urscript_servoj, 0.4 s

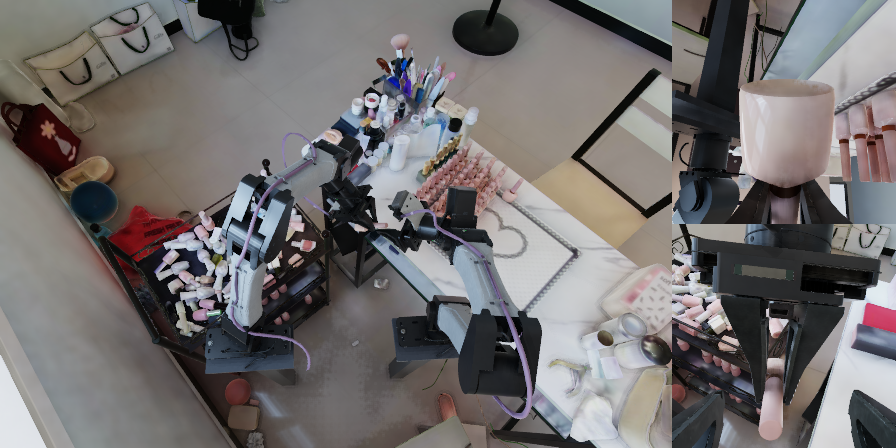R joints -7 55 26 -20 -55 -48, 238 -120 267, 47 77 -43, 87 -49 7, 64. L joints -35 116 89 -62 43 -95, 250 -86 225, -38 -57 -73, 85 -52 -4, 14. Camera -176 21 1067, 46 -2 -89, -6 -100 -1
servoj([-0.1250, 0.9647, 0.4582, -0.3559, -0.9674, -0.8368]) # right
rq_move(73) # right
servoj([-0.6104, 2.0328, 1.5538, -1.0738, 0.7552, -1.6610]) # left
rq_move(216) # left

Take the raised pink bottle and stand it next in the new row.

servoj([-0.1250, 0.9464, 0.4415, -0.3580, -0.9921, -0.8383]) # right
servoj([-0.6176, 2.0119, 1.5621, -1.0705, 0.7885, -1.6661]) # left
rq_move(255) # left
